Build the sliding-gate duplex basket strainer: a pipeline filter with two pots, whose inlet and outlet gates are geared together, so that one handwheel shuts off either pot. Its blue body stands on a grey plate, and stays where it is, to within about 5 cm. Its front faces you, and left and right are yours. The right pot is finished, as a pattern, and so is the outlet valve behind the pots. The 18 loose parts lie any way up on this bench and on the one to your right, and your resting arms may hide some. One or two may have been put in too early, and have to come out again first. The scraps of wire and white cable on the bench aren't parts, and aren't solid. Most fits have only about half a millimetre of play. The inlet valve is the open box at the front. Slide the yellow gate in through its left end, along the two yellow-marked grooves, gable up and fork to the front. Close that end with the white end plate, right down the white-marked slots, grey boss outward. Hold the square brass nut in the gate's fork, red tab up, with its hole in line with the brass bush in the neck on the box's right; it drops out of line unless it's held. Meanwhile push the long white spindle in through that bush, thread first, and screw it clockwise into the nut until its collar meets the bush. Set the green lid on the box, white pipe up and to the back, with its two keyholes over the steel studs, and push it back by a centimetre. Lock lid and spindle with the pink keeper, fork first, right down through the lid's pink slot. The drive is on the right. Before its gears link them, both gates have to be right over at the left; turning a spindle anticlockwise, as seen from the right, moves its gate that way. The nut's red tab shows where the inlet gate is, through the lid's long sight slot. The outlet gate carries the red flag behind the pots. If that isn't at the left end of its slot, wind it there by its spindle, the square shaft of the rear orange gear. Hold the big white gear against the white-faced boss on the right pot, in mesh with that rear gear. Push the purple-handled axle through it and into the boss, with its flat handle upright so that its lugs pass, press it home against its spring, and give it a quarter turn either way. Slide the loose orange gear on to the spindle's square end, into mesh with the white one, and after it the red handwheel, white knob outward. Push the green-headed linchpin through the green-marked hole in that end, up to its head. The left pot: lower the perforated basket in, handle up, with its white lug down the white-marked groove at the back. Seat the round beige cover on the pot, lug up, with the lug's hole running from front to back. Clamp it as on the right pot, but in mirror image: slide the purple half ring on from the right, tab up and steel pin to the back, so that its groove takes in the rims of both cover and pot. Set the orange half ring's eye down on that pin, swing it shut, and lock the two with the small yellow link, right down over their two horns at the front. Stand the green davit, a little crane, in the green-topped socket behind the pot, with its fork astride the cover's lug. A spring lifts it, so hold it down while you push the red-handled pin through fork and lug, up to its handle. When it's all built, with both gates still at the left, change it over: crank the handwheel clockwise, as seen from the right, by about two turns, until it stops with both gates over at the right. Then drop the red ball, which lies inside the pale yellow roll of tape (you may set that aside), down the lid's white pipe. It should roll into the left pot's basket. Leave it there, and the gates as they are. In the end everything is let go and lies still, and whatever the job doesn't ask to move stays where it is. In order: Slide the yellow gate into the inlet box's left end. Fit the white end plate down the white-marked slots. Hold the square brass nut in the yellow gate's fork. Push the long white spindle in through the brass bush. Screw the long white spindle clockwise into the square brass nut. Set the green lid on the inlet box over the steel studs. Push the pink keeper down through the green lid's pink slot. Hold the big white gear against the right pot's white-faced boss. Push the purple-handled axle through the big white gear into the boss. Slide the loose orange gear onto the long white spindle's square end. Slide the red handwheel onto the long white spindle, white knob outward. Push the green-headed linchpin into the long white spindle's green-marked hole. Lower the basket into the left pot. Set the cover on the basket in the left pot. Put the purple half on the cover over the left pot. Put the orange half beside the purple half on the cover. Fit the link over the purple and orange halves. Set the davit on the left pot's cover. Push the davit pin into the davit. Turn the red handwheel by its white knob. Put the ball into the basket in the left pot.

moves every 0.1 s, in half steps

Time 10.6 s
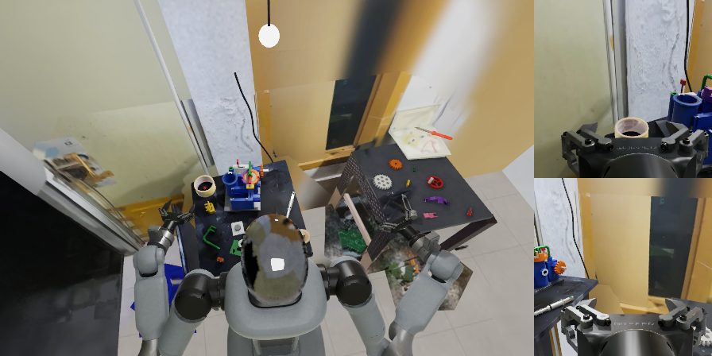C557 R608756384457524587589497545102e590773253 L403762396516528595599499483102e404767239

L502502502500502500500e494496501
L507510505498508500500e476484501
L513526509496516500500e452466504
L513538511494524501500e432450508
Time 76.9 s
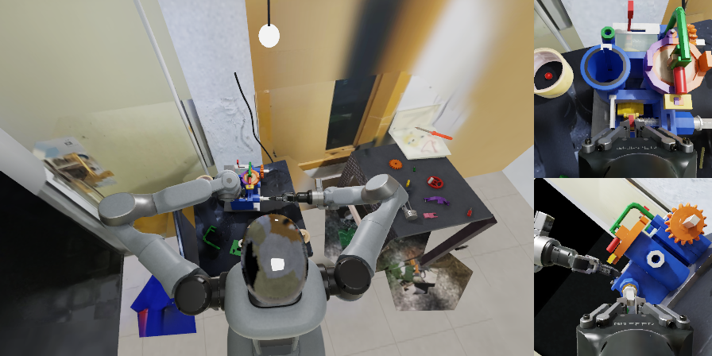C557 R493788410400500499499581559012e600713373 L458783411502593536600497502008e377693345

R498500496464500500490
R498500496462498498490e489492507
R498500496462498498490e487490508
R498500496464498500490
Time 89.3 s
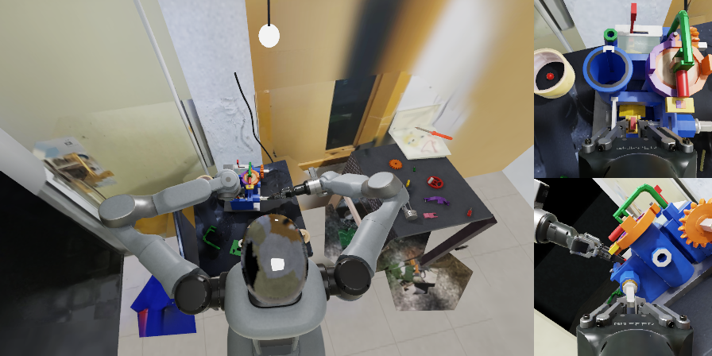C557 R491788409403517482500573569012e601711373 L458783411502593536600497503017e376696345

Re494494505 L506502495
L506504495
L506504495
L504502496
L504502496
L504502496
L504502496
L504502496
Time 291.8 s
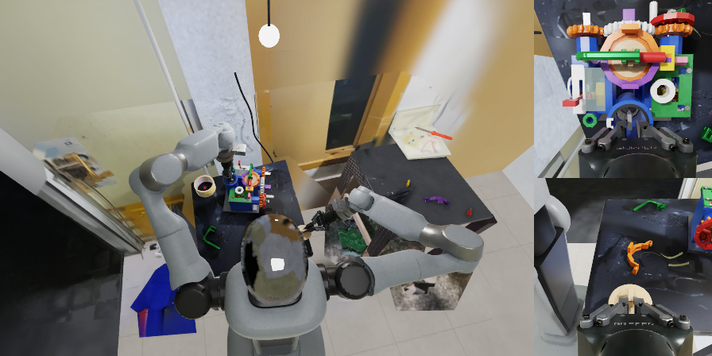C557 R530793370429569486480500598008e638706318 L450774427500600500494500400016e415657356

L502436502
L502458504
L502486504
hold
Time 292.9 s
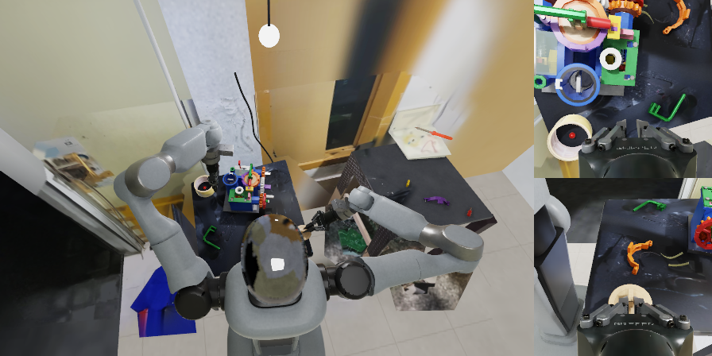C557 R530793370429569486480500598008e638706318 L437764407495598481503481402016e410651347

L464490430482494504500e485488478
L494498483
hold
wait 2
R481486512
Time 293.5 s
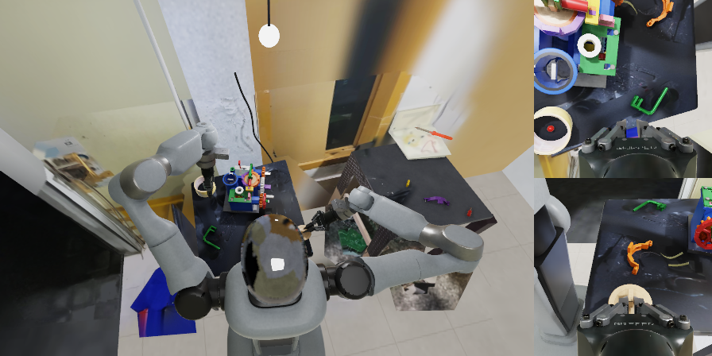C557 R530793370429569486480500598008e638706318 L432763398494596473506474404016e409649345

R462472522500504500494
R440456535502506500494
R426448537502506498494
R418446540502506500494
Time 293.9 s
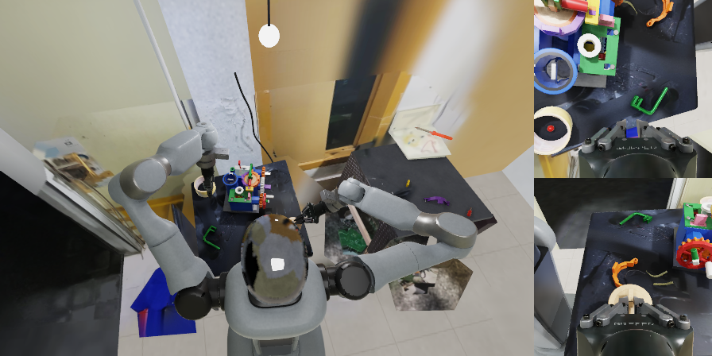C557 R517783378429569489485501599008e635703329 L432763398494596473506474404016e409649345

R418446538502504500494
R429456532502504500494
R437462531
R447470530500504498494
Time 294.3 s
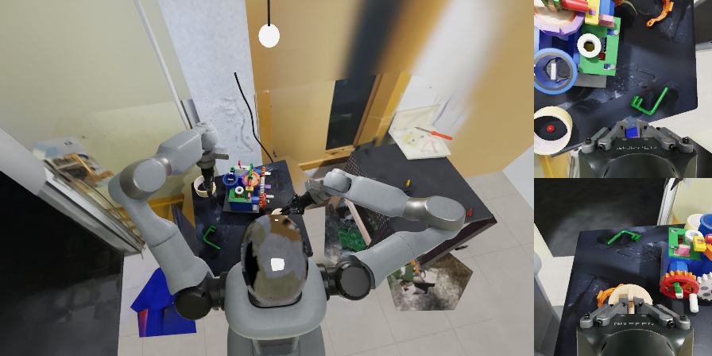C557 R503775383429569491488501599008e628698342 L432763398494596473506474404016e409649345

R445468532
R443468533502504500494
R445470532
R445470532502504500494
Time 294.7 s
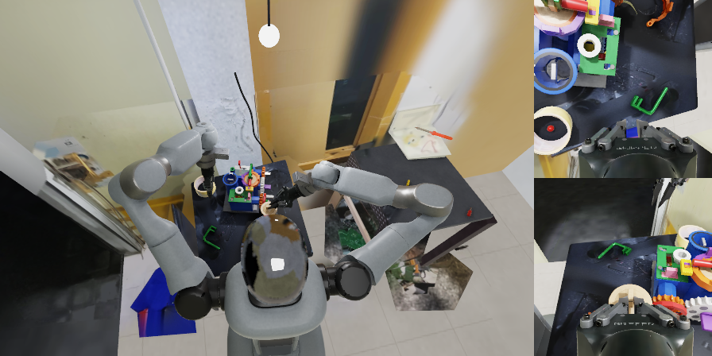C557 R491768389429570492491501600008e621695352 L432763398494596473506474404016e409649345

R442470537502506500494
R444472535e455466543
R444474535502504500494e450460542
R444478541502506498494
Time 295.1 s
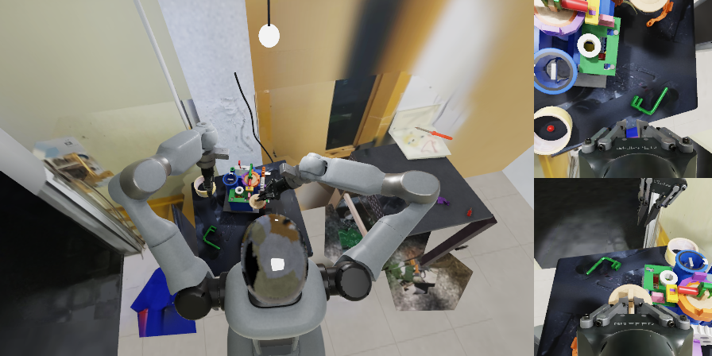C557 R480763394428570495493501600008e613690360 L432763398494596473506474404016e409649345

R446480538
R444480541502504500494
R443482545502506500494e443466533
R445484543502506500494e439460529
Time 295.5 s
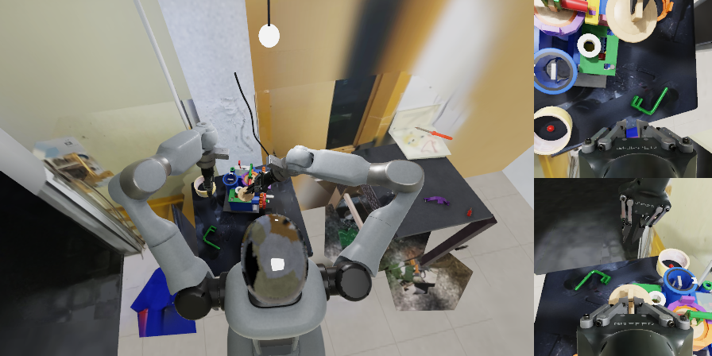C557 R468759401428570496496502600008e602685368 L432763398494596473506474404016e409649345

R447490550502506500494
R448494554502506500494
R448498552502506500494
R452506556500506500494e436482523
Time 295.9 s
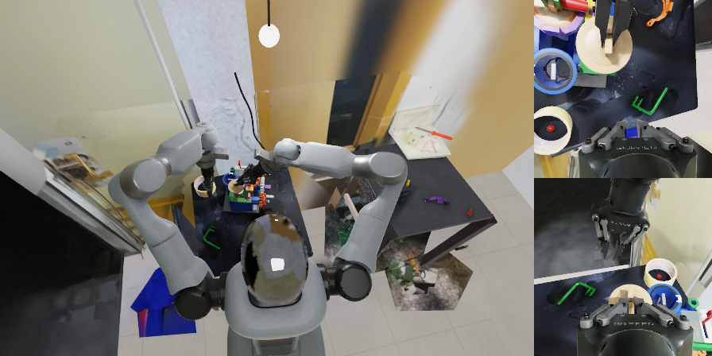C557 R456757411428570500500501600008e589682374 L432763398494596473506474404016e409649345

R458516559500508500494e436484521
R469520560502508498494
R480512539
R490518531
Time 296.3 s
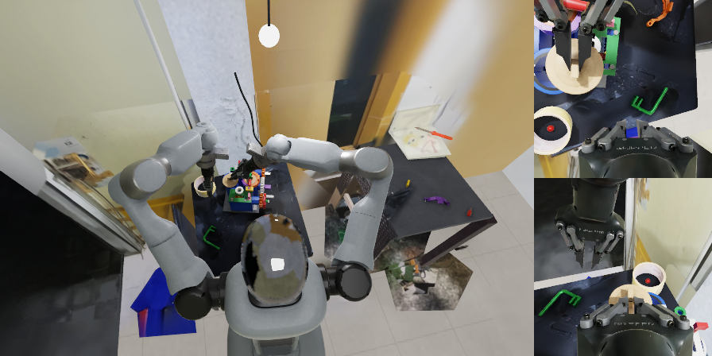C557 R450759420429570502503500600008e580680378 L432763398494596473506474404016e409649345

R493522531500504500494e475500509
R495524531e477498507
R497518527
R497512523
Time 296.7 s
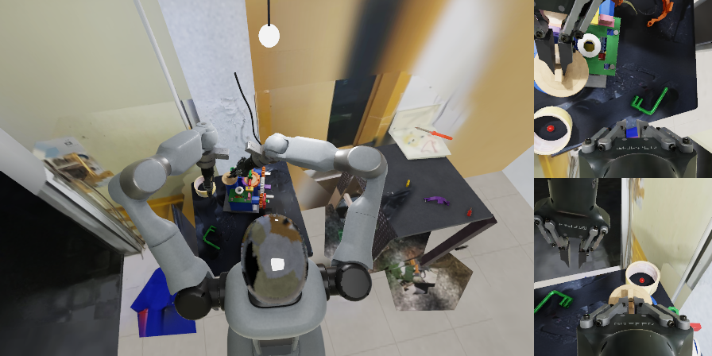C557 R448763424429570503505500600008e576681379 L432763398494596473506474404016e409649345

R498514518500502500494
R500512514
R499512512
R499512512500502500494
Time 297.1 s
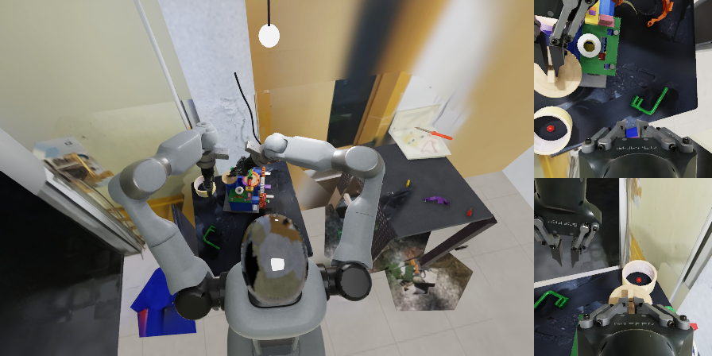C557 R448765426429570504506501600008e574682380 L432763398494596473506474404016e409649345

R499510512
R500510514
R499506510
R501506506
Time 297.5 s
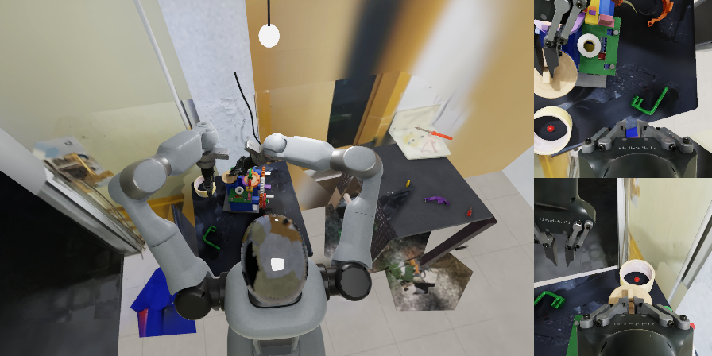C557 R447766428429570504506501600008e574683381 L432763398494596473506474404016e409649345

R502504502
R502504502
R502504502
R502504504
R502504504
R502504504
R502502504
R502502504
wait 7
R502504500
R504508500498502502494
R504512500
R502512500
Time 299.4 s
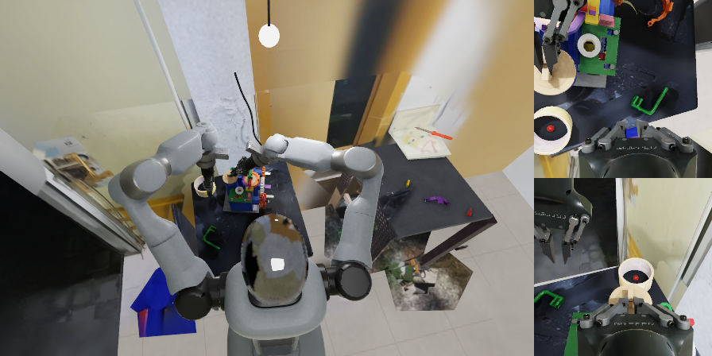C557 R448768428428570504507501600008e574684381 L432763398494596473506474404016e409649345

R498510498
R498508500
R500508500
R498508500
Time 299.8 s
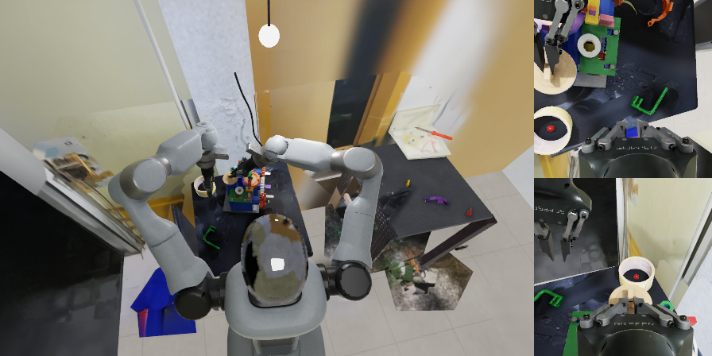C557 R448769428428569504507502600008e574685381 L432763398494596473506474404016e409649345

R498508500
R500510500
R500506500
R502506500
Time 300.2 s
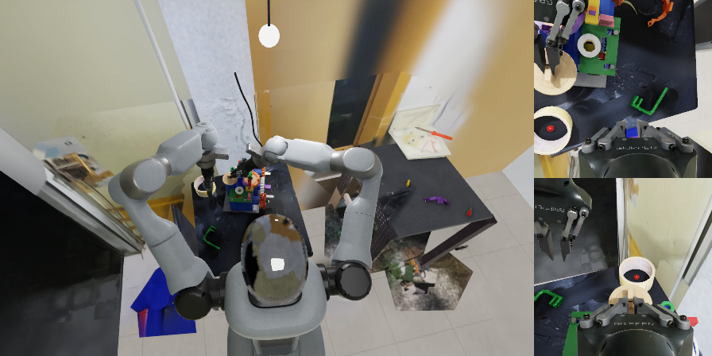C557 R448770428428569504507502600008e574685381 L432763398494596473506474404016e409649345

R502506500
R502506500
R502506500
R502506500
R500500500
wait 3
R500500500500500500514
R500500500500500500511
R500500500500500500508
hold
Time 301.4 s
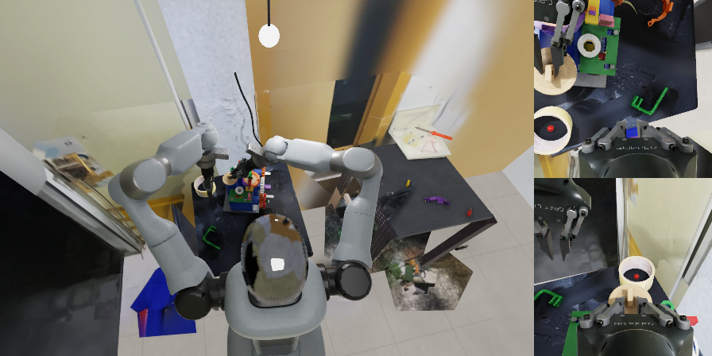C557 R448770428428569504507502600018e574685381 L432763398494596473506474404016e409649345

hold
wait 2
R510488499
R520478498
R536464500
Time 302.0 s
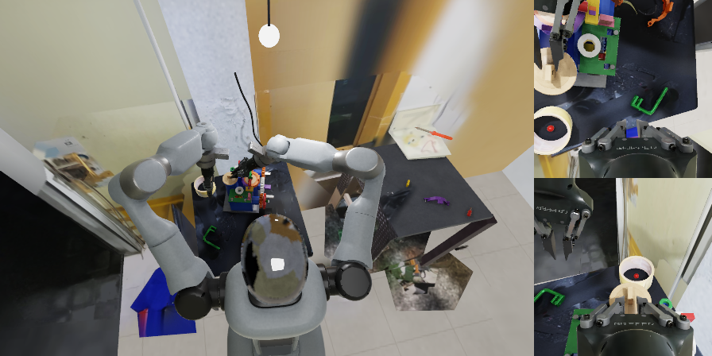C557 R451767428428569504507502600018e576684380 L432763398494596473506474404016e409649345

R544456497
R530424501
R510398499
R496380500502500502513
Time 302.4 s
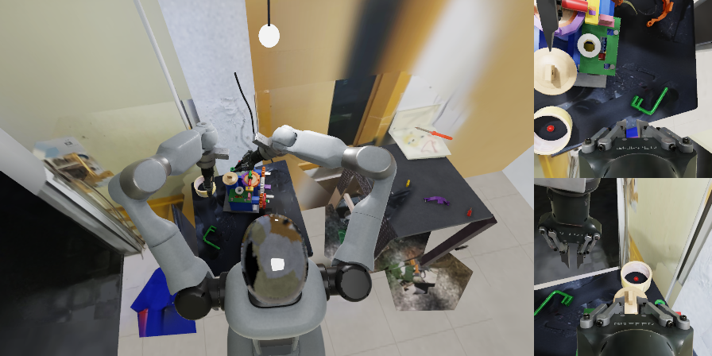C557 R456752427428570504507502600019e581676376 L432763398494596473506474404016e409649345

R498382502502500502513
R498428504502500502509e494458481
R499472506e493476491
hold
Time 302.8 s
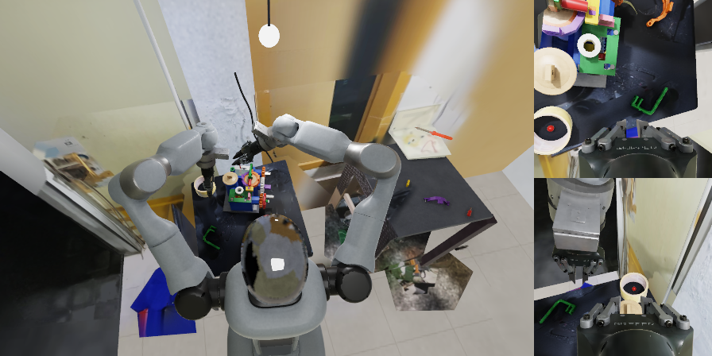C557 R455740428428569505507501600030e581670373 L432763398494596473506474404016e409649345

hold
R498496498
R498496498
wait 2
R509502505e502500500
R535518526503502494500e510500497
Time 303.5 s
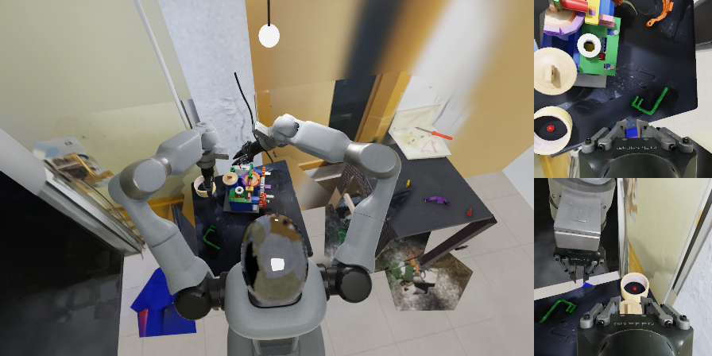C557 R455740428428569504507501600030e581669373 L432763398494596473506474404016e409649345

R579540557508508485500e519502494
R622556583512512479500e533502488
R664572598515516472500e540504483
R703582603514518468500e548504478
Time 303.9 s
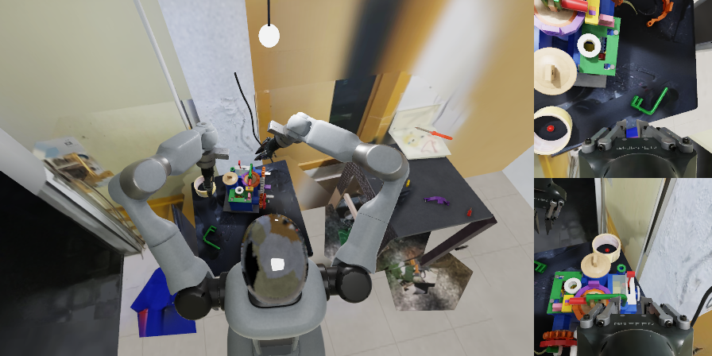C557 R484754445443580517514489598030e587670370 L432763398494596473506474404016e409649345

R741592597514518462500e552506476
R778596587511520454500e555508474
R807596563506520451500e557510469
R828590537502520447500e559512467
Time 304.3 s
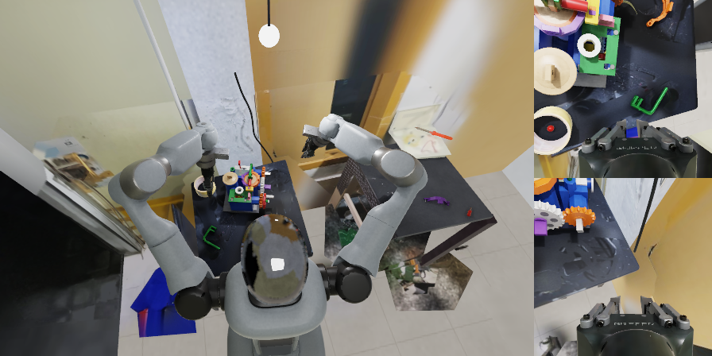C557 R543773461476593528519476595030e598672365 L432763398494596473506474404016e409649345

R699552511499512470500e536508480
R703546493497512470500e536508478
R780556470493512453500e545510469
R716544471494514468500e537512476
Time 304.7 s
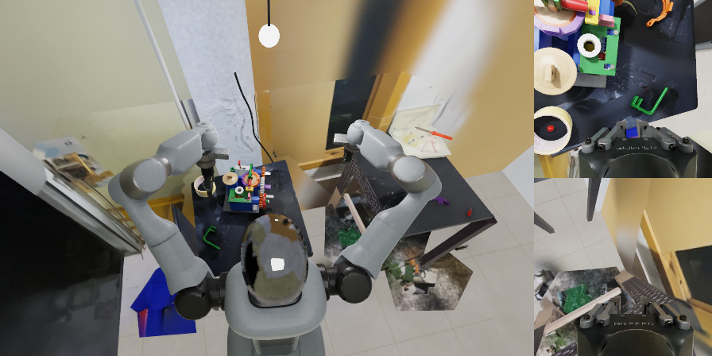C557 R592785458505596526520473594030e606674359 L432763398494596473506474404016e409649345

R700536451491512471500e533510474
R755532424485510455500e539512469
R694530435489512471500e533514476
R671522426487510475500e530512476
